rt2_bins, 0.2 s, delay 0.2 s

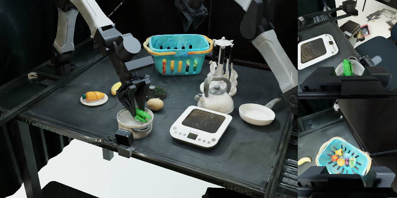R 243 1 197, 29 47 -84, 88 -48 3, 46. L -223 3 63, -37 -64 -68, -86 50 0, 24. Camera -1070 -435 656, 79 37 -49, 42 -91 -1

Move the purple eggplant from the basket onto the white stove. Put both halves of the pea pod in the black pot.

0 128 128 128 128 128 128 96 128 128 127 128 128 128 255
